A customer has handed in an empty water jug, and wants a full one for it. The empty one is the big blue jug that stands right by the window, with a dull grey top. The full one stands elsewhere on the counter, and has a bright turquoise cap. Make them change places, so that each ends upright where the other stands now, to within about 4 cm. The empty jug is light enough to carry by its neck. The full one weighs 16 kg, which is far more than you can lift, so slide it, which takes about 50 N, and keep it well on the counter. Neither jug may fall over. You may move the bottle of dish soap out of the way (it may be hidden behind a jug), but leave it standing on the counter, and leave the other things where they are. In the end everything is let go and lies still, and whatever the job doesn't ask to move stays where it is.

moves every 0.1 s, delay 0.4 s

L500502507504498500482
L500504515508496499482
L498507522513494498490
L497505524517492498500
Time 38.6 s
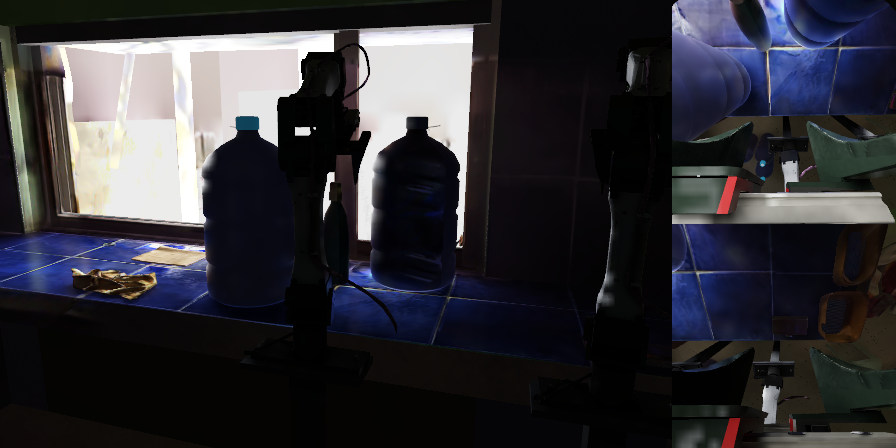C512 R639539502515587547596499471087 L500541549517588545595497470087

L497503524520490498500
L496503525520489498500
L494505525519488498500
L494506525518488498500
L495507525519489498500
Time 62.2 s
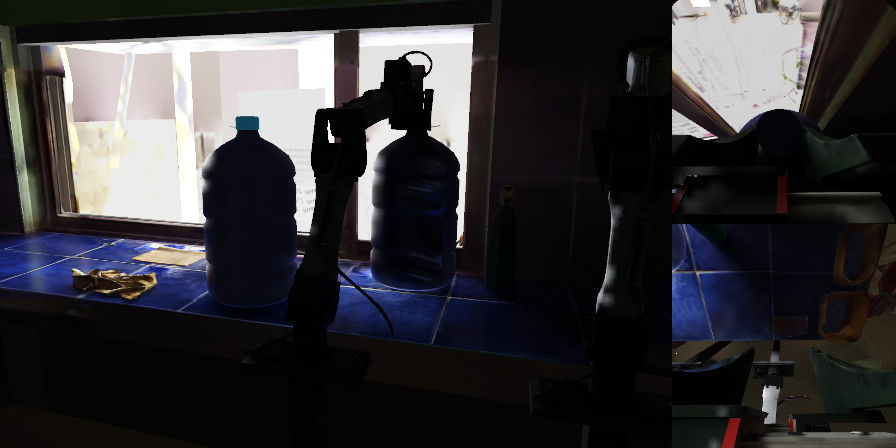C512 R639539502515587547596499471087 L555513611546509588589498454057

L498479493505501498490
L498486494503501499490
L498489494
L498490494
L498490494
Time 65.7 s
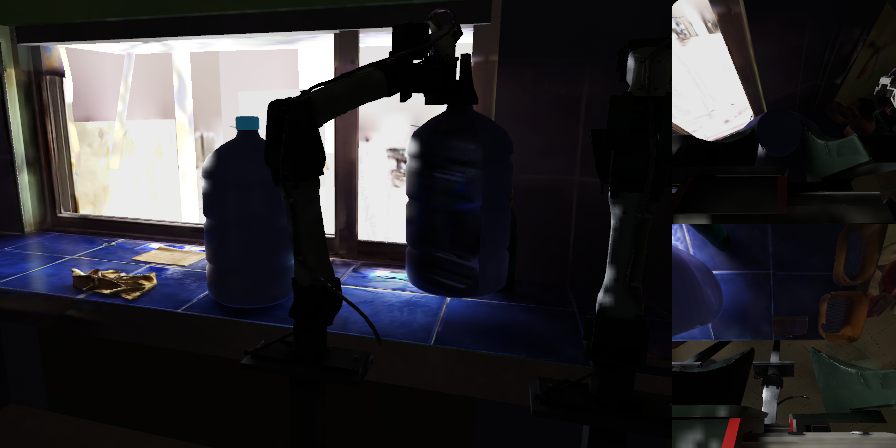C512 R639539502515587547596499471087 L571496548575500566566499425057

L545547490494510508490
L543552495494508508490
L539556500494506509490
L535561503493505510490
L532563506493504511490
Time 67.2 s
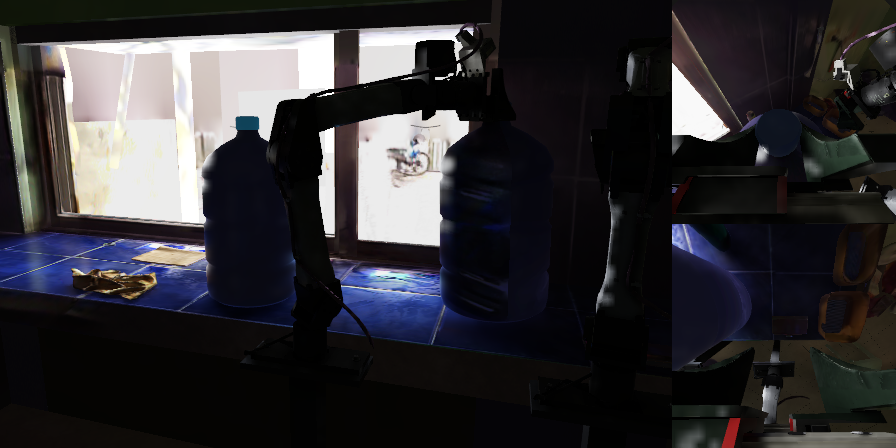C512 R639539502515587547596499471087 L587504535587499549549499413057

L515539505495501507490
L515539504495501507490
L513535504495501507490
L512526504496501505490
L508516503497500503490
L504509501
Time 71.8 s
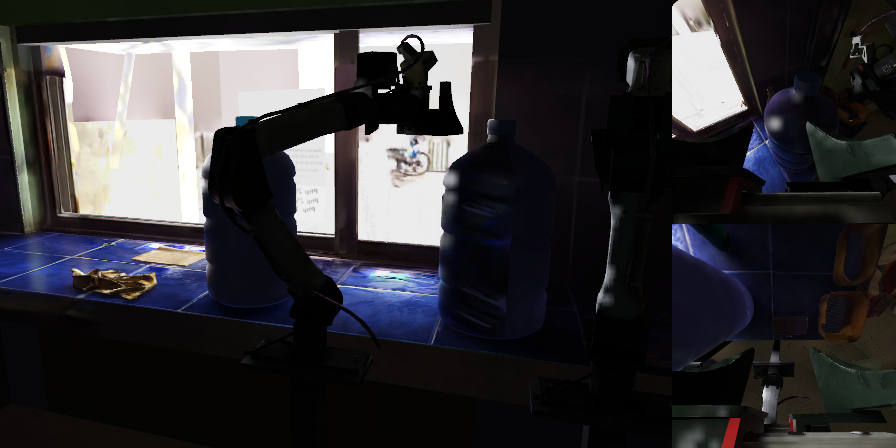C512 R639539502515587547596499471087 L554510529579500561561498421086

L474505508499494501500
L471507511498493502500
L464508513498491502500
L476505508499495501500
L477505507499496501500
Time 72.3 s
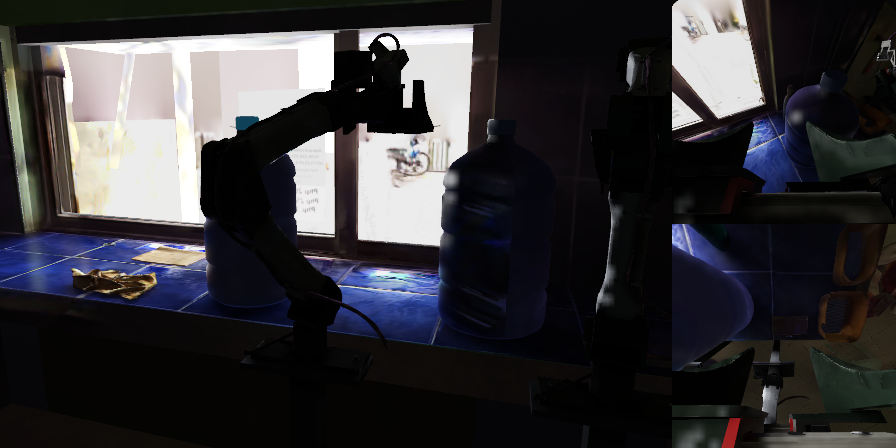C512 R639539502515587547596499471087 L539509533570499572572498430086

L472507509498495501500
L464507512498492501500
L478508508497497501500
L479507507497498501500
L474507508497497501500
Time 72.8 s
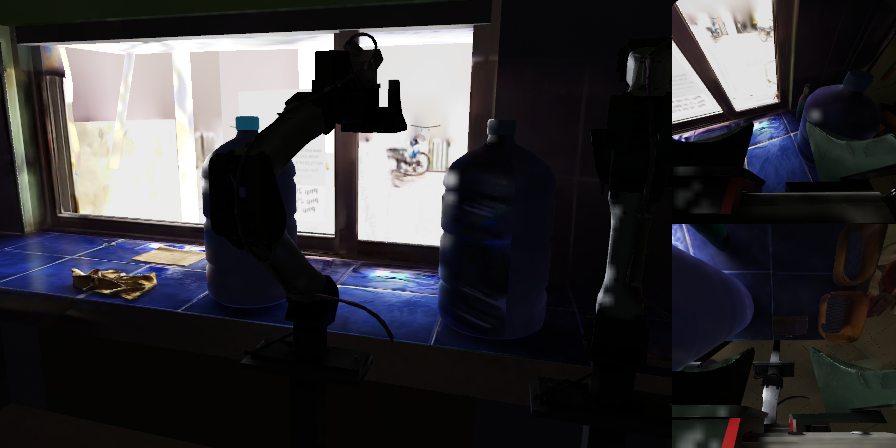C512 R639539502515587547596499471087 L524509537559498580580499441086

L466506510498495500500
L479505506
L480505506498500500500
L474504509498499500500
L465504512498497500500
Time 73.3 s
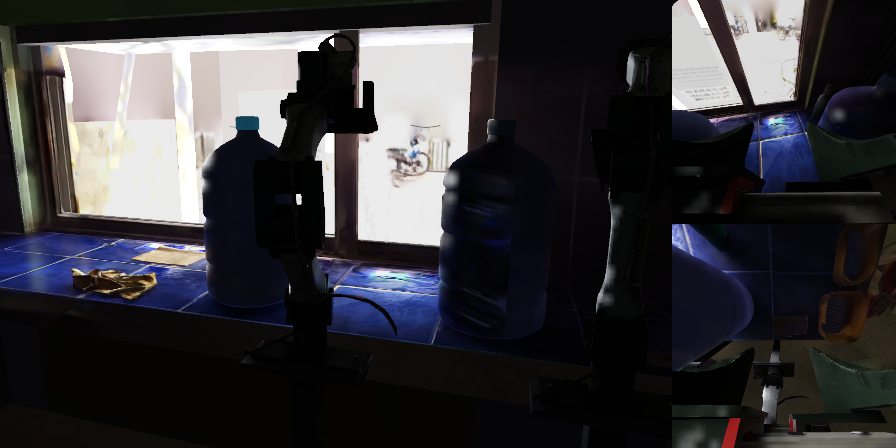C512 R639539502515587547596499471087 L509509541547499588588499453086

L477505511
L478505510498500499500
L472503511498499499500
L462504513498496499500
L472505512497498498500
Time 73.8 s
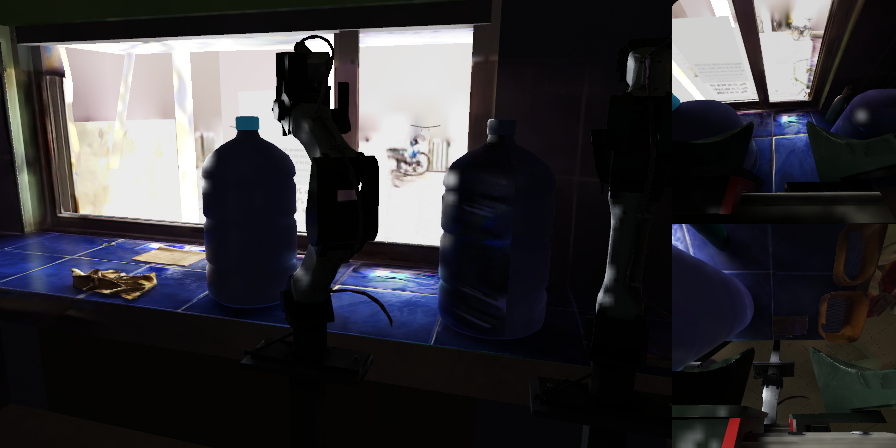C512 R639539502515587547596499471087 L495510543538499592592499462086

L473503510498498499500
L468500509500497500500
L460498511500495500500
L470500510499497499500
L470498510499496499500
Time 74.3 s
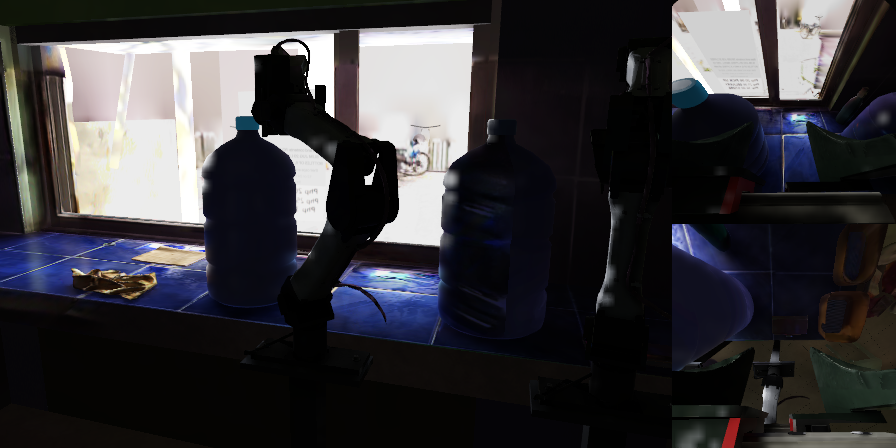C512 R639539502515587547596499471087 L483511547532500595595498468086

L465494510500495500500
L459491510502493502500
L469493508501495501500
L469495508500495500500
L467492508501495501500
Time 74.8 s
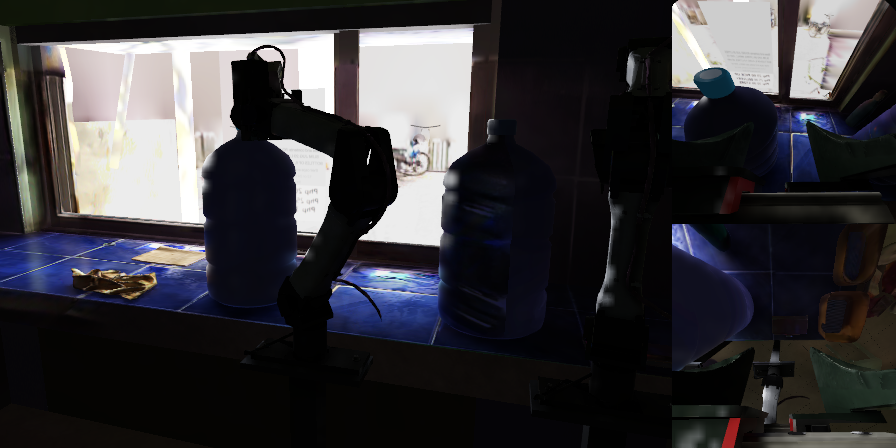C512 R639539502515587547596499471087 L469514552525501597597495475086

L464492509501494501500
L467495508501495501500
L477494506501496501500
L483493508
L486492511
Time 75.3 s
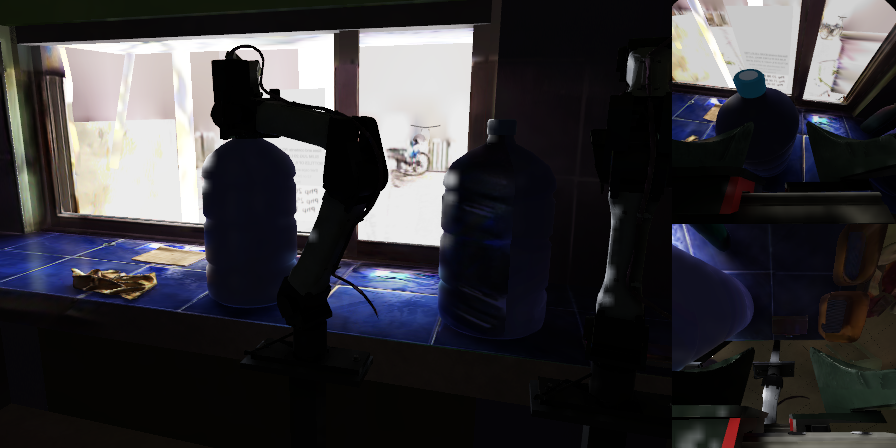C512 R639539502515587547596499471087 L455513555517501598598496483086

L486493513501497501500
L486495512500497500500
L487494511500497500500
L488493512501497501500
L489495512501497501500
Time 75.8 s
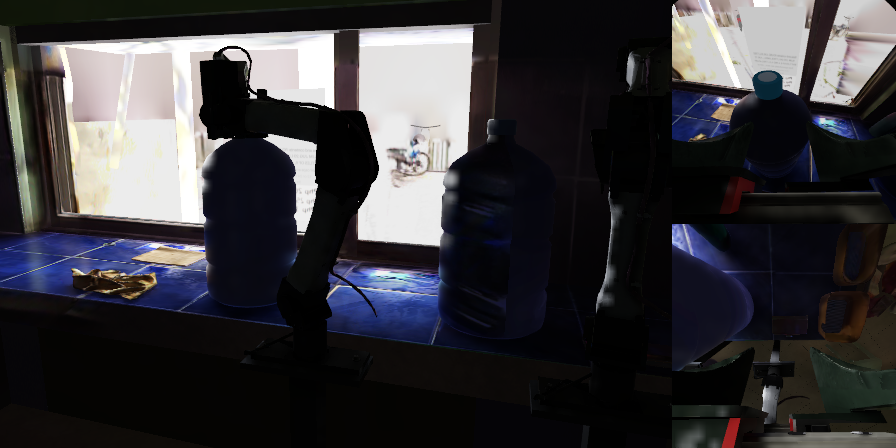C512 R639539502515587547596499471087 L449513557514501599599496486086

L488495512501497501500
L489494509500497500500
L491494507
L493494505
L494495505
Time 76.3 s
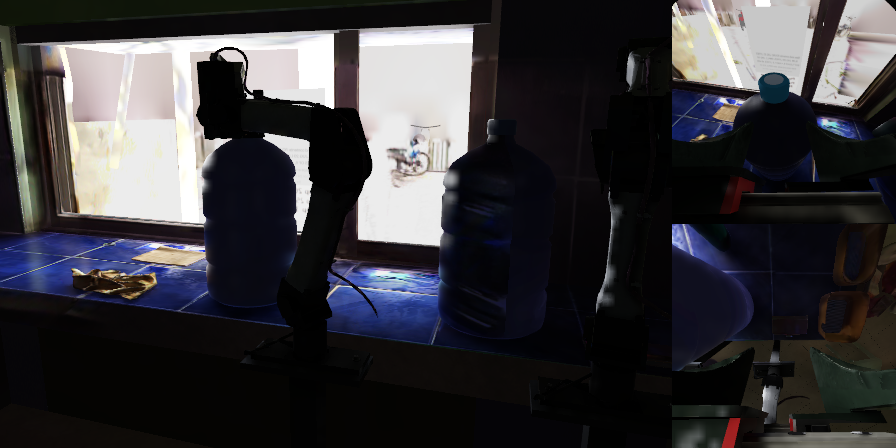C512 R639539502515587547596499471087 L446513560513501599599496487086

L494496505
L494496504
L495498503
L497499502
L498499501
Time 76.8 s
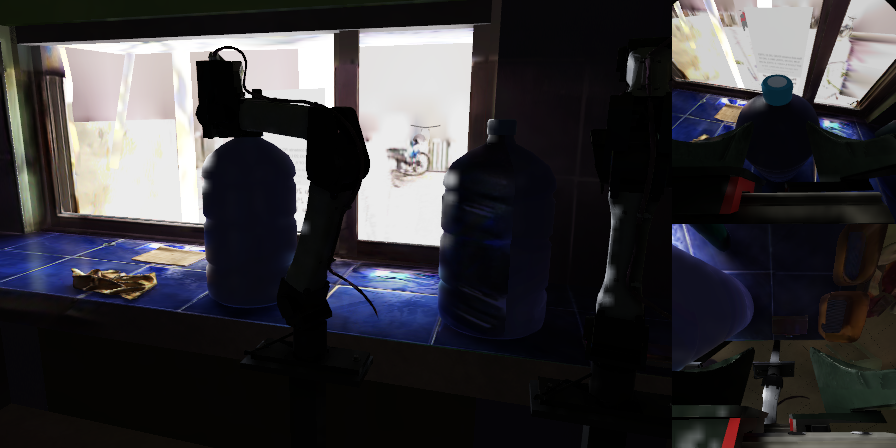C512 R639539502515587547596499471087 L445513561512501599599496488086

hold
hold
hold
hold
L502500510
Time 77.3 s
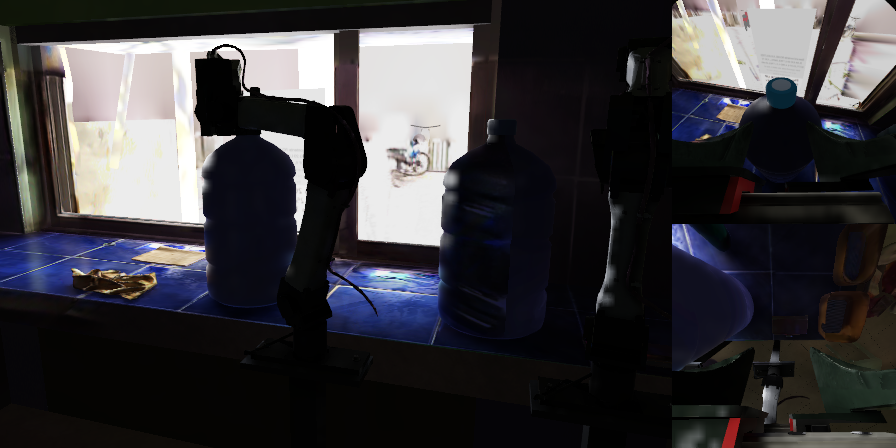C512 R639539502515587547596499471087 L444512562511501599599496489086

L503500521
L503501530
L500501533
L499499534501497501500
L498498534501497501500
L498498529501497501500
L497498523501497501500
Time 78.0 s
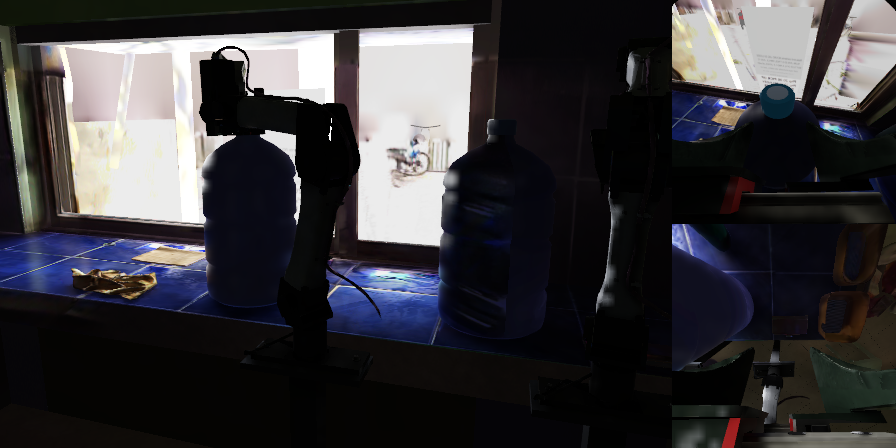C512 R639539502515587547596499471087 L446512570513502599599495487086

L497498513501497501460
L497496506502497501460
L497496502502498501460
L498496501502499501460
L498496501502499501460
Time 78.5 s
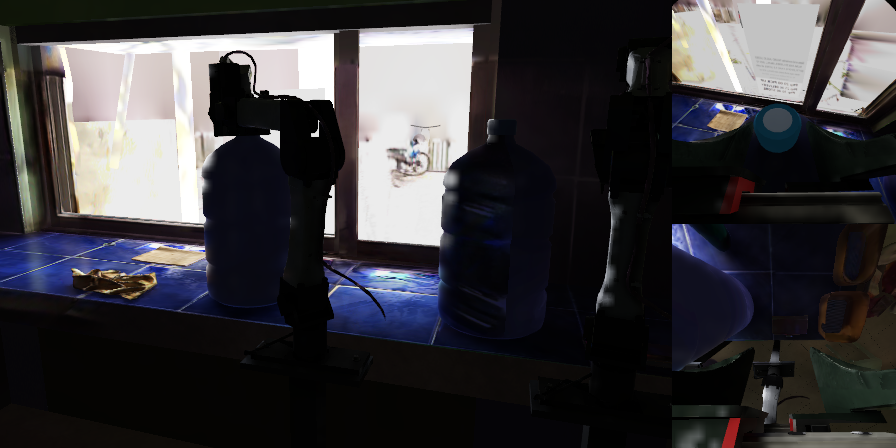C512 R639539502515587547596499471087 L447513582512503599599495488077

L498496501502499501460
L495496504503498502490
L492496508503497503490
L489496512504495504490
L486496515505494505490
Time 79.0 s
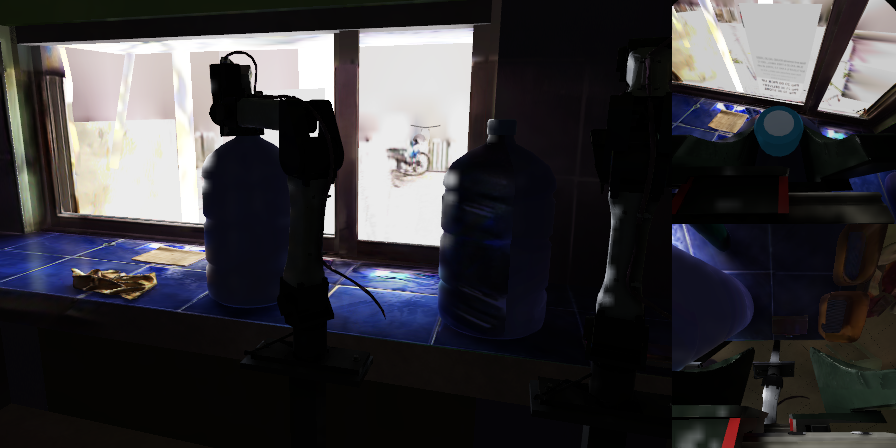C512 R639539502515587547596499471087 L446514583512503599599495488057

L482497519506492506490
L479497523506491507490
L476498525507489507490
L472499528507486507490
L500500500500500500490
L500500500500500500490
L499500499
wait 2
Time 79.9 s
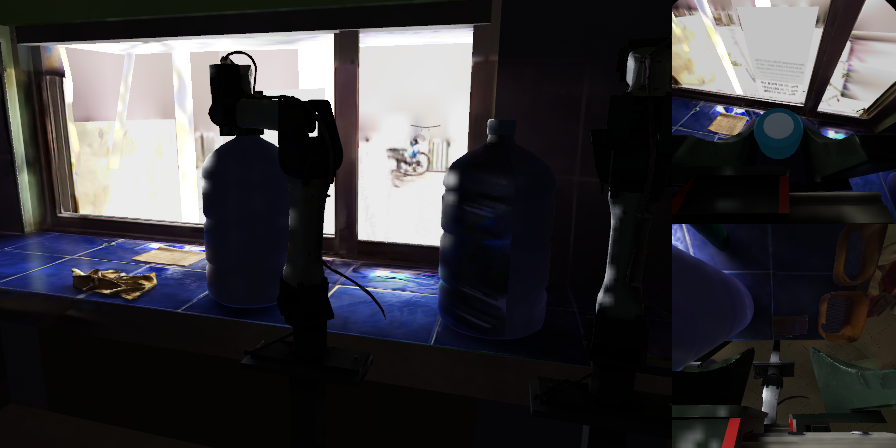C512 R639539502515587547596499471087 L447513584514501599599497486056

L497500503501498501490
L494500506501497501490
L493500509502496502490
L491500511503495502490
L491501512502495502490
L489501514503495503490
L488501516503494503490
L486501518504493504490
L485501520504493504490
L485502520504493504490
L485502519504492504490
L500500500500500500490
L500500500500500500490
L500499500
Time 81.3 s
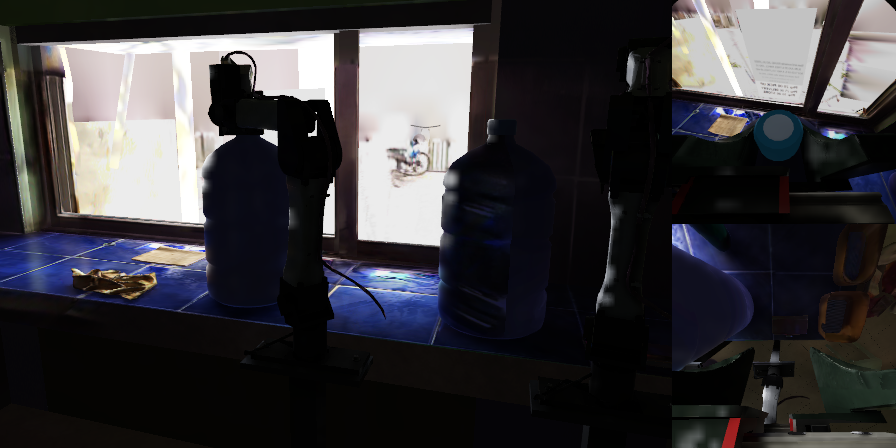C512 R639539502515587547596499471087 L447513584514501599599497486056

L500499499
L500499498
hold
L500498501
L500497504
L500497505
L499496507
L499496509
L499495510
L499495512
L499495511
L499495511
L499495511
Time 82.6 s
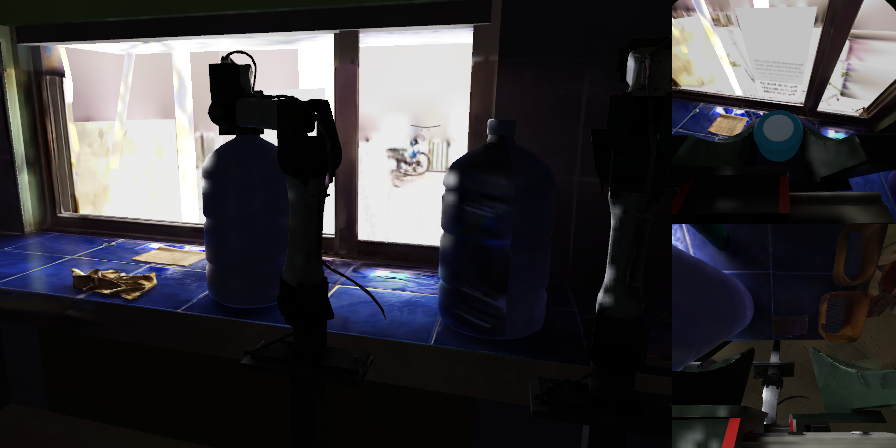C512 R639539502515587547596499471087 L447513584515502599599497485056

L499495511
L499495511
L499495511
L499495511
L499495511
L499495511
L499495511
L499495511
L499495511
L499495511
L499495511
L499495511
L499495511
L499495511
L499495511
L499495514
L499494516
L498494518
L498494519
L498494520503499501490
L500500500500500500490
L500500500
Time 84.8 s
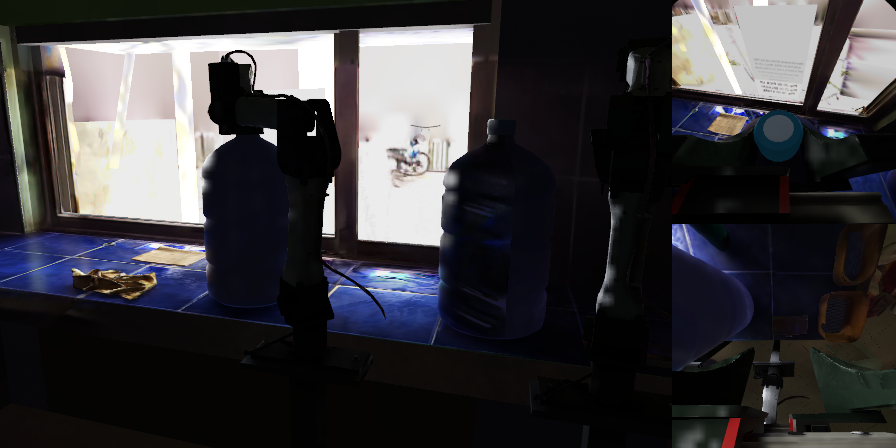C512 R639539502515587547596499471087 L447513584515503599599497485056

L501499500
hold
L498499504503499501490
L496498510505498502490
L493499518506497503490
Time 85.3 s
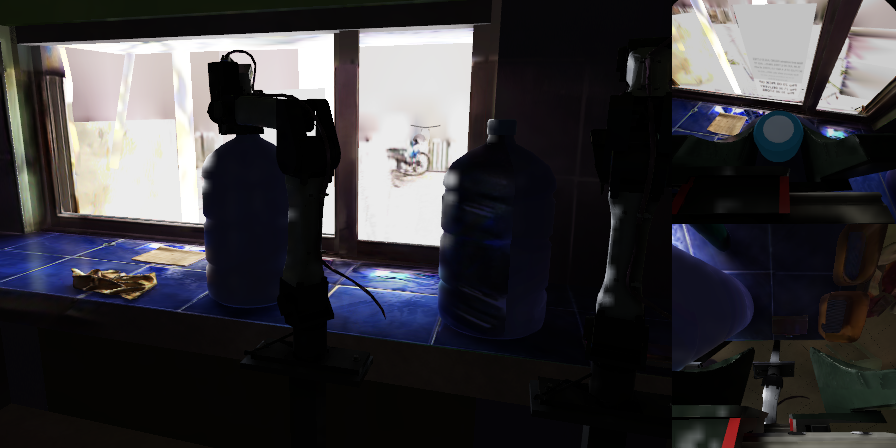C512 R639539502515587547596499471087 L447513584515503599599497485056

L490500525506495504490
L488501530506494505490
L485501535507492505490
L486498545507491506490
L486498549506491505490
L486498554505490505490
L486494553506490505490
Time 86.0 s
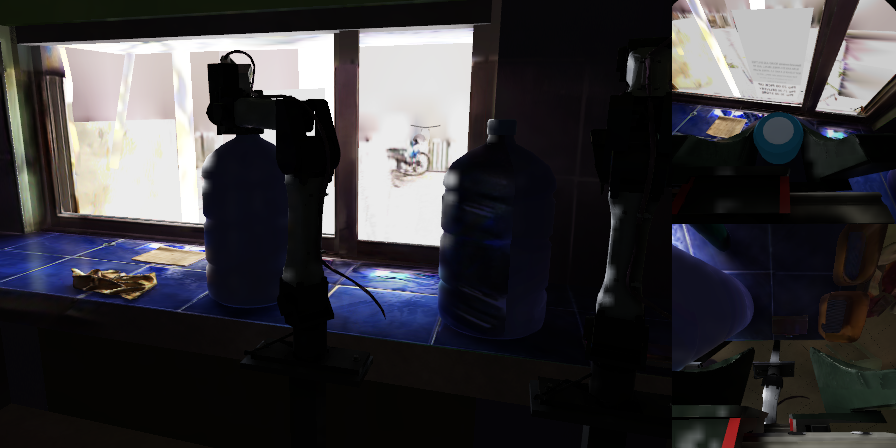C512 R639539502515587547596499471087 L447512585517501598598498483056

L483502545504484504460
L484501546505481504460
L484500544505473503460
L487499535505468503490
L487501529505463502490
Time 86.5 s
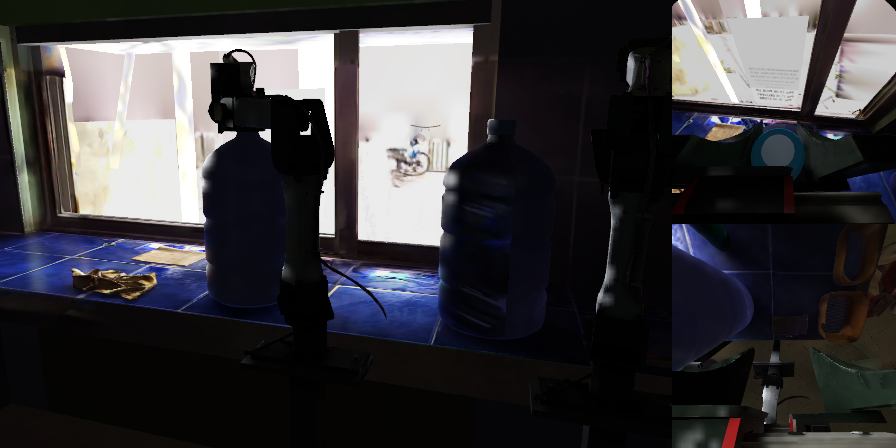C512 R639539502515587547596499471087 L448510590520498598598499479054

L489504533505459502490
L488500545508450502490
L490499545508444501490
L493500546509441500490
L490502542508435498490
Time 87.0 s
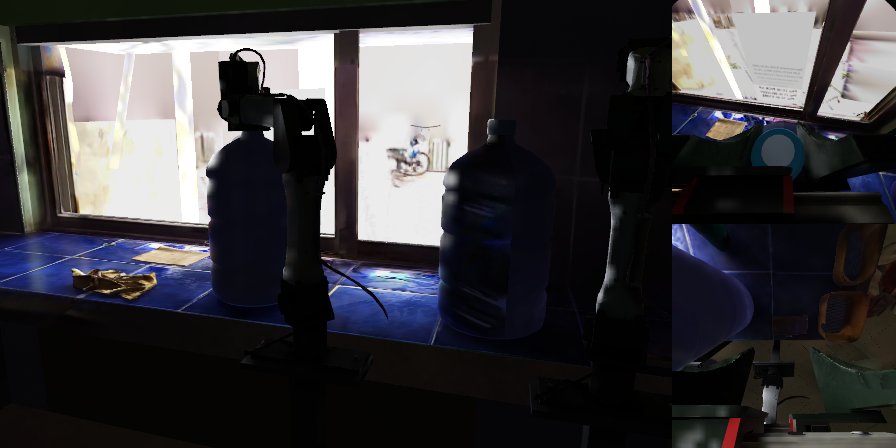C512 R639539502515587547596499471087 L450510591513501599599498487054

L494499553510424499490
L495499553510419498490
L490501550509416497490
L494498561510405498490
L494498562510400498490
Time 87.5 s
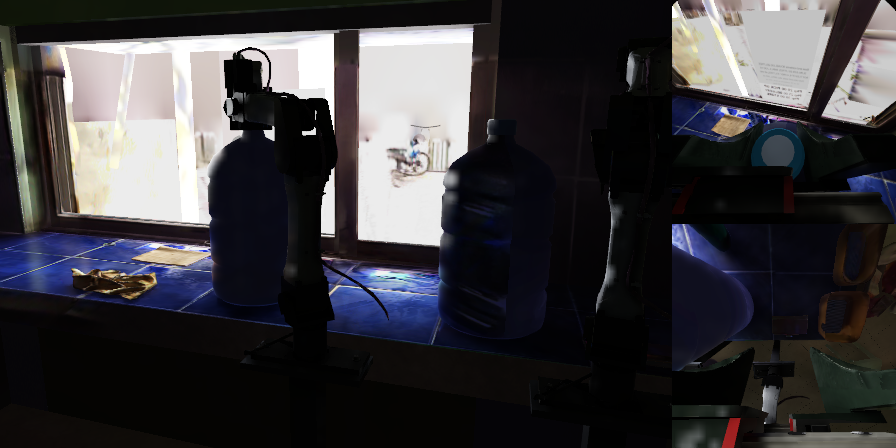C512 R639539502515587547596499471087 L449510592505502600600498495054

L486499560510393497490
L491498567510390498490
L484500564509387497490
L493501565510396498490
L492496566512399500490
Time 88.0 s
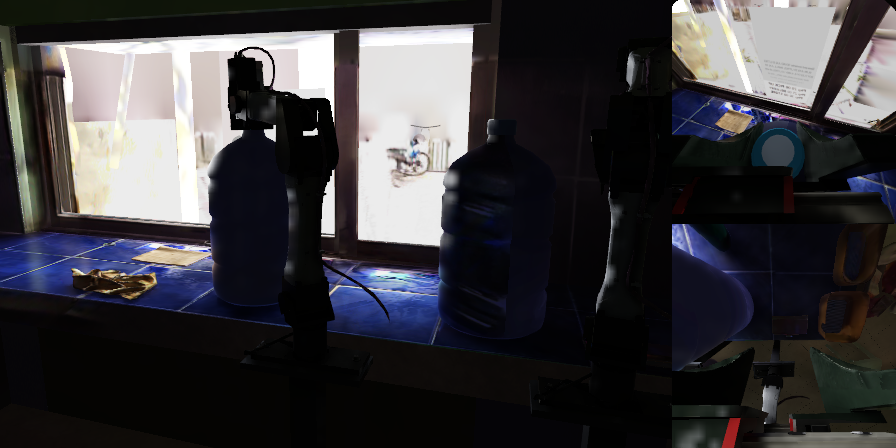C512 R639539502515587547596499471087 L449511591498504600600497502054

L486501565511400499490
L488501570512404500490
L492496569515413502490
L487498567515420502490
L493503575514431502490
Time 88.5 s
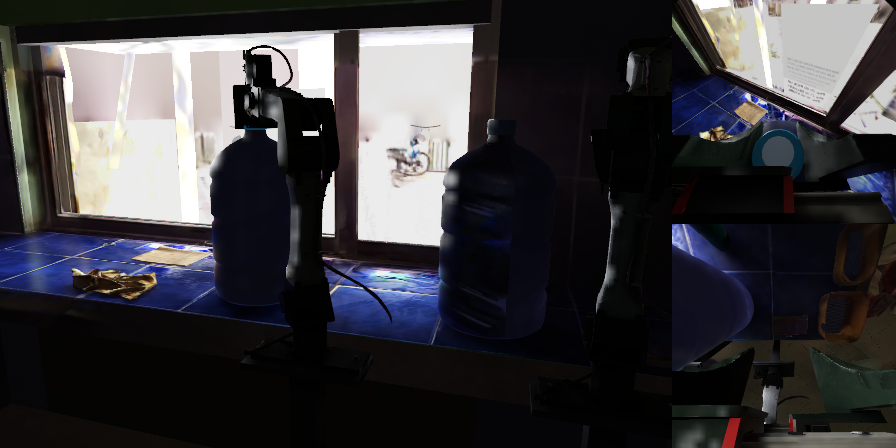C512 R639539502515587547596499471087 L447510592471507595596499529054

L492500577516436504490
L487500568516441505490
L493505577517451506490
L493500581519457507490
L489503571517460506490
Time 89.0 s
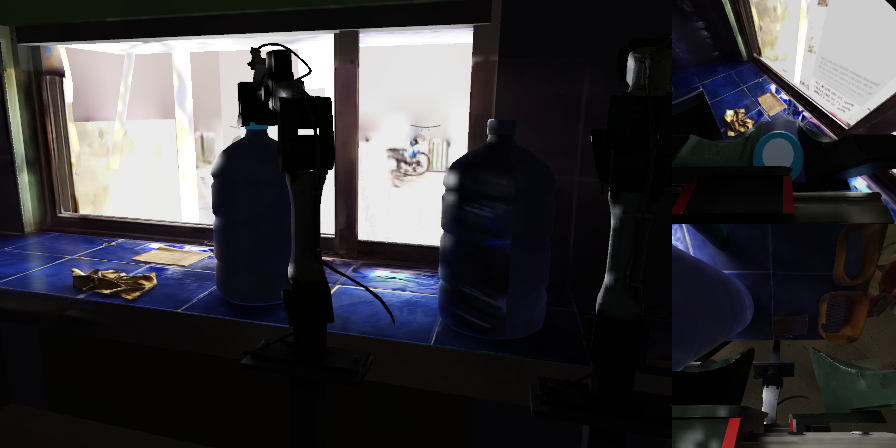C512 R639539502515587547596499471087 L443509591441512580581501559054

L504517560517478501490
L502514570520483502490
L501515563518488501490
L503519571519495501490
L507519560516501499490
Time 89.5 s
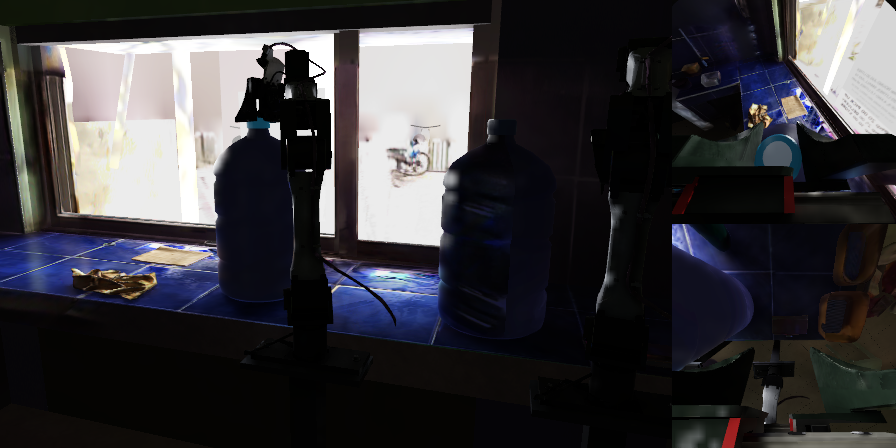C512 R639539502515587547596499471087 L441507592418508556557508582054

L510528566514511498490
L507527568512516498490
L509531567509522497490
L505531572509527497490
L505530572508527498490
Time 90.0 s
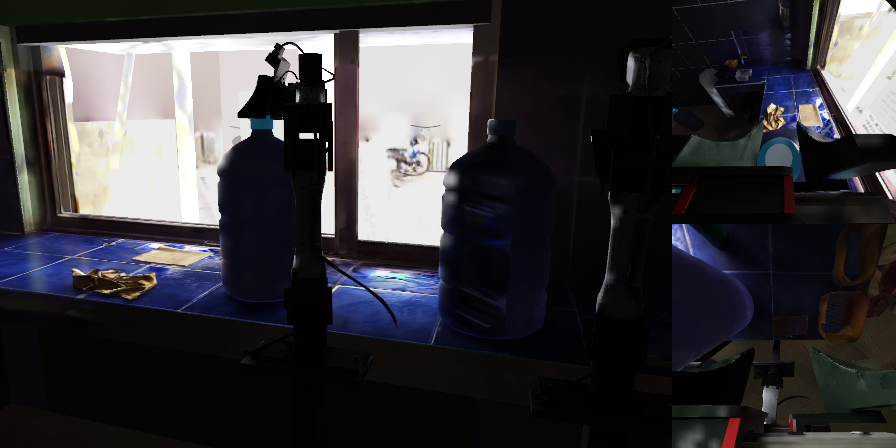C512 R639539502515587547596499471087 L441504591405499530530505595053

L505530571508527497490
L505530571508527497490
L505530571508528497490
L505530571509528497490
L505530571508528497490
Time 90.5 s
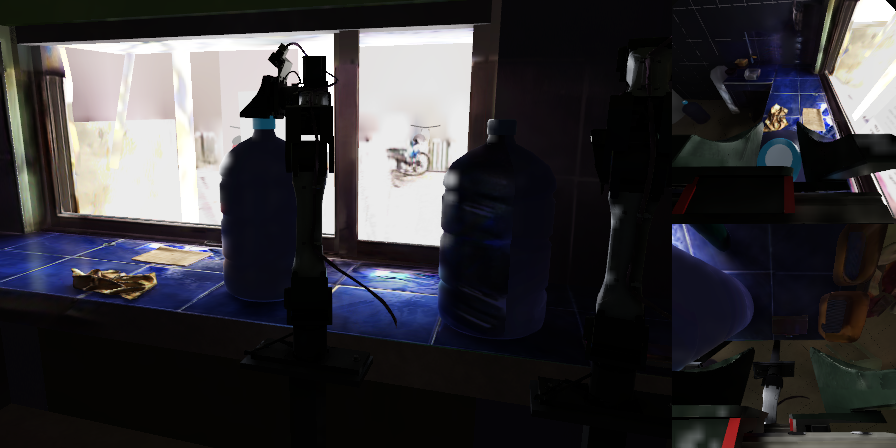C512 R639539502515587547596499471087 L442503590403498523523503597054

L505530571508528497490
L505530571509528497490
L505530571508528497490
L500500500500500500490
hold
L500501502
L499501503
L499501503
L498501503501502500518
L498501503501502500518
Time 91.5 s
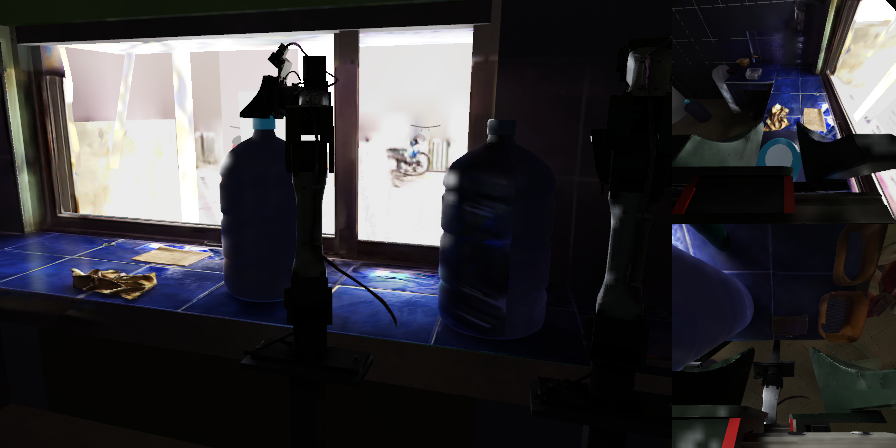C512 R639539502515587547596499471087 L442503589402498522522503598054

L499501503501502500515
L499501503
L499501503
L499501502
L503503502500505500500
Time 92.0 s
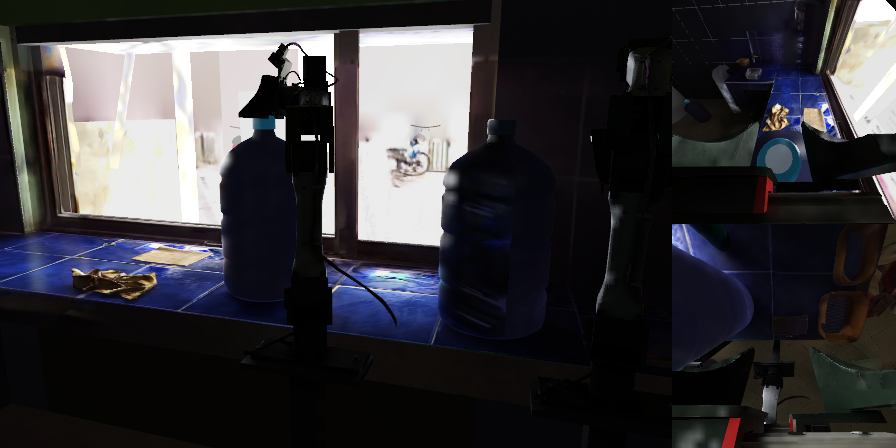C512 R639539502515587547596499471087 L442503589402498522522503598069

L507504502500510500500
L507504502500516499500
L506497501502521499500
L506494502504524499500
L505497503503525499500
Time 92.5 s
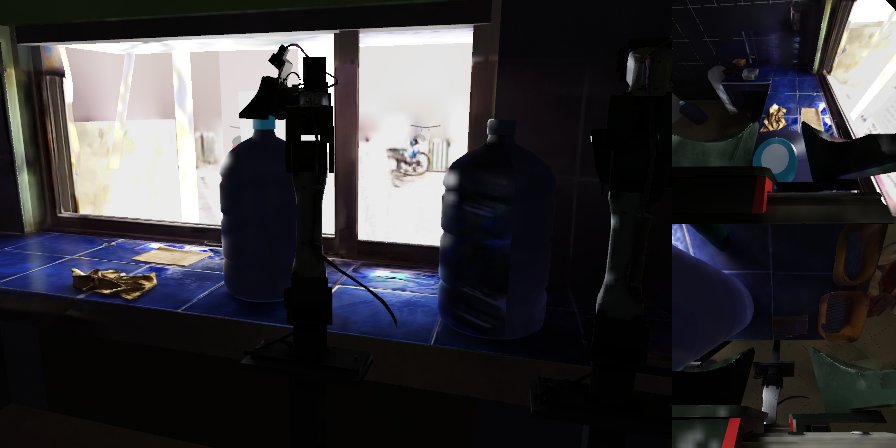C512 R639539502515587547596499471087 L443505591403498526526503597070

L504500506502526499500
L506502508501527499500
L508502509501527499500
L510501508502528499500
L511500507502528499500
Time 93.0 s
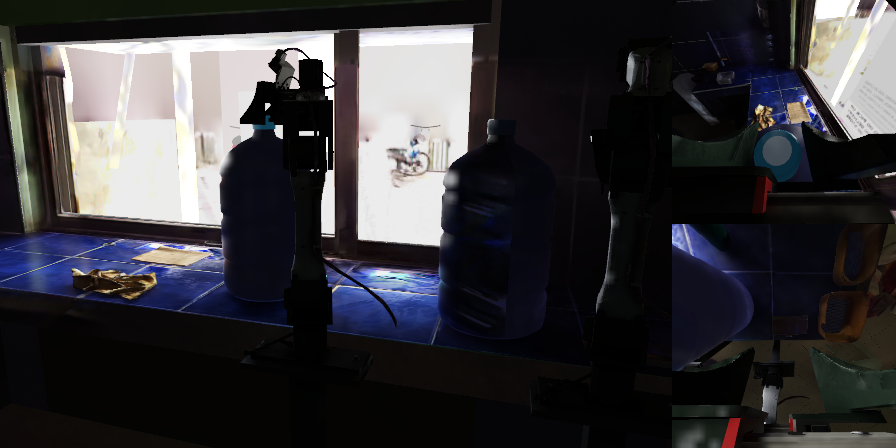C512 R639539502515587547596499471087 L445508592413500550550503587070

L512500506502528499500
L514500506502528499500
L515502505501528499500
L515502504501528499500
L516502503501528499500
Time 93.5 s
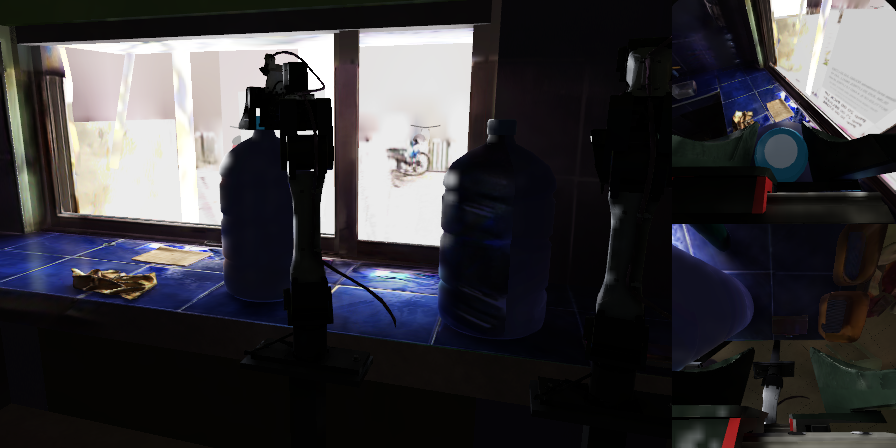C512 R639539502515587547596499471087 L445511595434502575575502566070

L516502502501529499500
L517504502501529499500
L517502500501529500500
L516502499500528500500
L515500501500526500500
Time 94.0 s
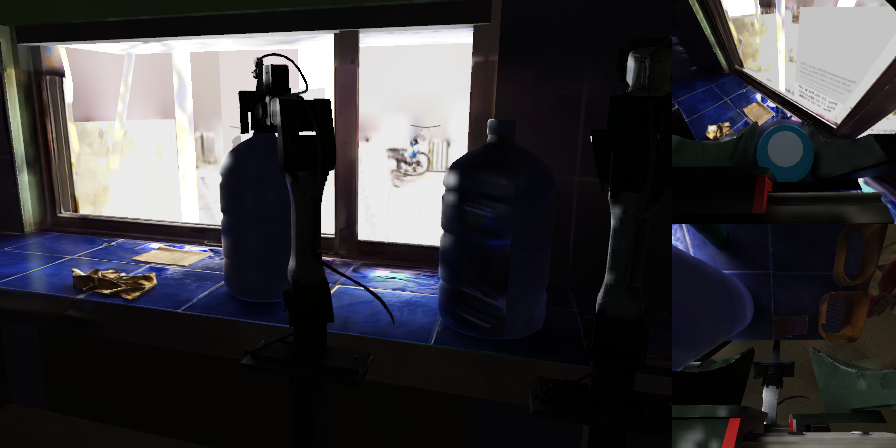C512 R639539502515587547596499471087 L448513597462503592592499538070

L513500504500523500500
L511499507501520500500
L510497508501518500500
L510493508502516501500
L507492507502512501500
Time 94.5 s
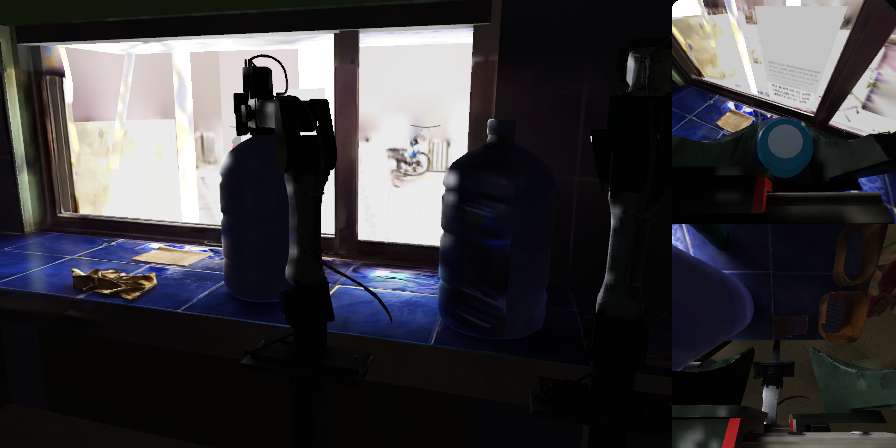C512 R639539502515587547596499471087 L452514597495502600600497505070

L504494506501508501460
L502495505501504501460
L496498507501500500460
L495497507501499500460
L495498507501499500460
